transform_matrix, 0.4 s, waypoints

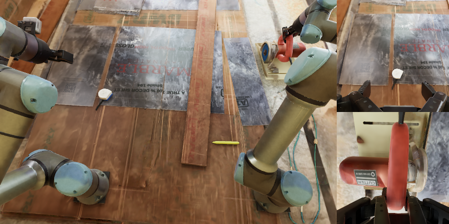R 779 -557 191, 36 -1 -93, -6 100 -3, 30. L 373 456 424, 48 -1 -88, -2 -100 -1, 88. Camera -120 36 992, 46 3 -88, 4 -100 -1
right matrix: -0.930 -0.061 0.363 0.779 -0.070 0.998 -0.010 -0.557 -0.362 -0.034 -0.932 0.191; gripper: 0.030
left matrix: 0.876 -0.024 0.482 0.373 -0.025 -1.000 -0.006 0.456 0.482 -0.007 -0.876 0.424; gripper: 0.088

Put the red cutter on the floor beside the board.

right matrix: -0.927 -0.052 0.371 0.828 -0.061 0.998 -0.015 -0.625 -0.369 -0.037 -0.929 0.195; gripper: 0.000
left matrix: 0.876 -0.025 0.482 0.373 -0.026 -1.000 -0.005 0.456 0.482 -0.008 -0.876 0.424; gripper: 0.087
